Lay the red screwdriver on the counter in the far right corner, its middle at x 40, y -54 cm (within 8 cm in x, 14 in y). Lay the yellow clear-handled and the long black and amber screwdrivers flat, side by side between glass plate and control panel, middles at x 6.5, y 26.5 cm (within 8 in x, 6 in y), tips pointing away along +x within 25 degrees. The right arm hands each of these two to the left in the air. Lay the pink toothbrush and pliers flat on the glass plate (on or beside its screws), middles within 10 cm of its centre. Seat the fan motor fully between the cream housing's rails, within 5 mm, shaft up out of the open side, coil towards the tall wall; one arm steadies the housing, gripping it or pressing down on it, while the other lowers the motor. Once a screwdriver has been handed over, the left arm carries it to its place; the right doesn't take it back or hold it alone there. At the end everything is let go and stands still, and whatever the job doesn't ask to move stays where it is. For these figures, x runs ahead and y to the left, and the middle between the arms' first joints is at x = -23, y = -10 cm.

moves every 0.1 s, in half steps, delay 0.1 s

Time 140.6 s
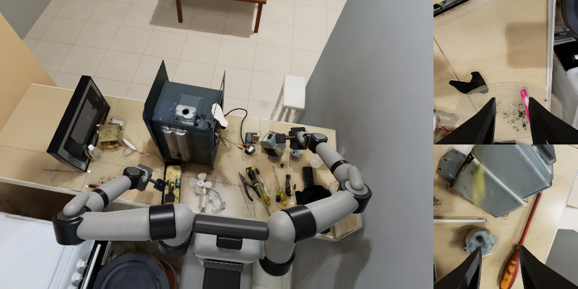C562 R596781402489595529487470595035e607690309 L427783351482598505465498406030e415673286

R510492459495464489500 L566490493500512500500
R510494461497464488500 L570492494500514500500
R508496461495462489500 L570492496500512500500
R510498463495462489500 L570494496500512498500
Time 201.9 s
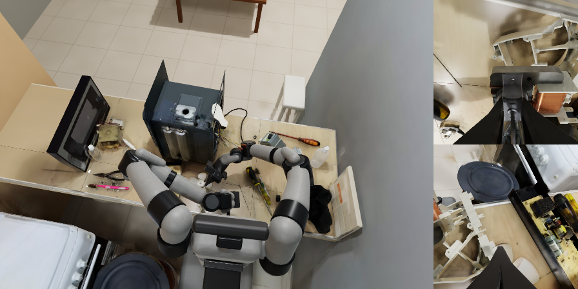C562 R494783349443559442418465545000e573703337 L514783333483595527402487486015e444697340

L503502510503474526490
L505498511503472524490
L505500508501472524490
L505502506500476520490e582470517
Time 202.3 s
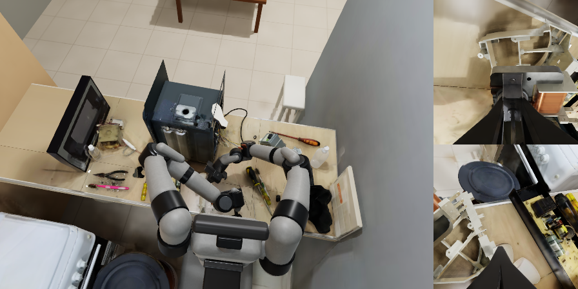C562 R494783349444559442418465545000e573703337 L514784335461590520411469466015e458697346

L505498508504482518490
L505496510505492508490
L503500506
L498500504
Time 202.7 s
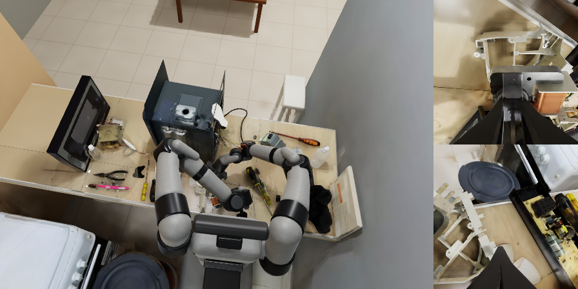C562 R494783349444559442418465545000e573703337 L514784336454587518416464458015e467695347

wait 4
R489508487 L496512504
R481514476 L494520505500500502490
R479510474 L496518504
R486510483 L500520500e524488499
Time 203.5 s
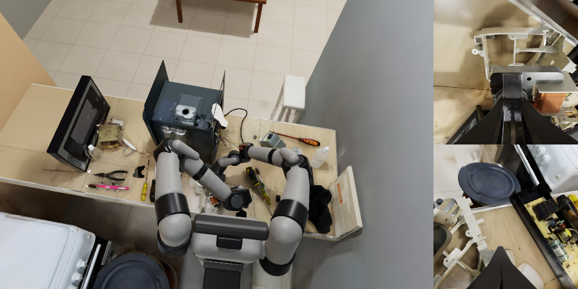C562 R491785345444559442418466545000e573704337 L513786337452586518418463457015e468695347

R489514489 L500522502498500500490e530484501
R493512489 L499516506
R495510492 L501512506
R496508500 L500514502
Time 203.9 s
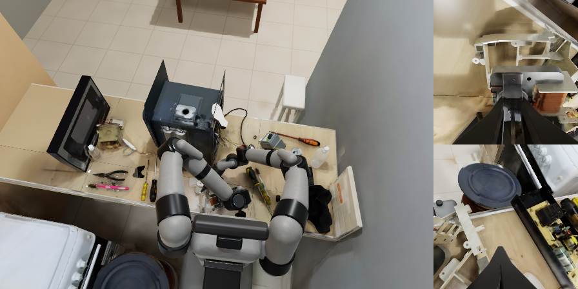C562 R490787343444559442418466545000e572705337 L513789338452586518418463458015e472693347

R498508502 L498514502500500502490e526486499
R500508504 L500514500e532482497
R501508506 L502508504
R498508504 L505504506
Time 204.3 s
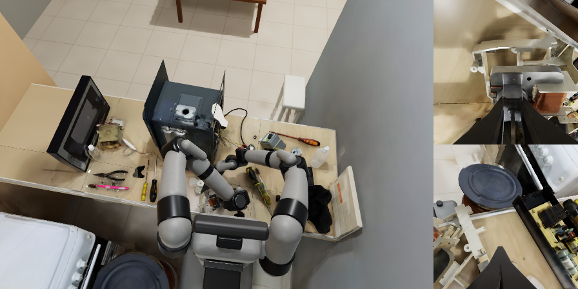C562 R489789343444559441417466545000e572706337 L512792337451585517418461458015e475692347

R498508504
R498504504 Le514488498
R500502504 Le514488498
R502502504 L502498504
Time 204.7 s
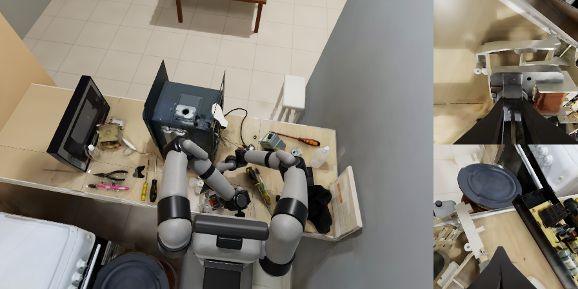C562 R489789343444558441418466546000e571707337 L513792337452586517418462458015e476691347

R502502504
R502502504
R502500504
R502502504
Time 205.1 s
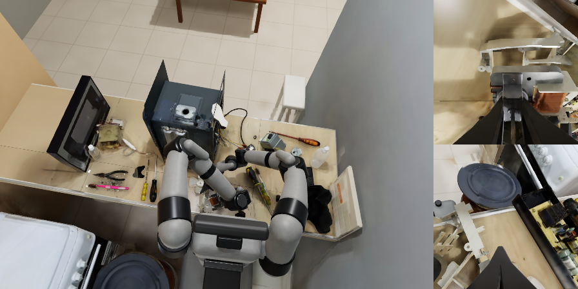C562 R489789343443558442418465545000e571707337 L513792338452586518418462458015e476691347

R502502504
hold
hold
hold
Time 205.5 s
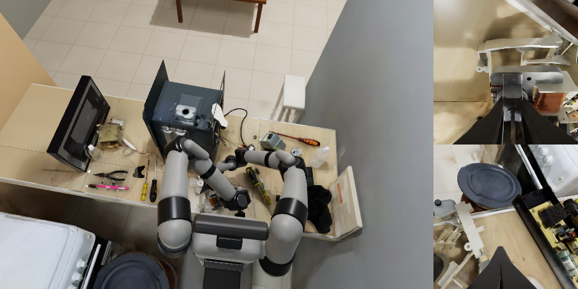C562 R489789343444558442418465545000e571707338 L513792338451585518418462458015e476691347

hold
L494512501501502494490
L488524499503504488490
L486518498501500492490
L489516493
L498516496
